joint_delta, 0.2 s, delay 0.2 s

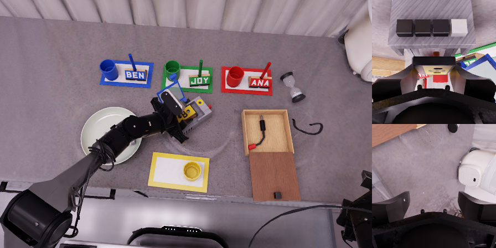R joints -34 48 -45 7 41 70, 225 -427 192, 67 -36 -64, 65 -13 75, 85. L joints -27 115 -80 -58 22 71, 445 -8 64, 49 -60 -63, 78 63 1, 46. Camera 152 -26 762, 35 1 -94, 5 -100 1

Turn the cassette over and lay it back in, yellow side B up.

R500500500500500500501 L498508504514502484454
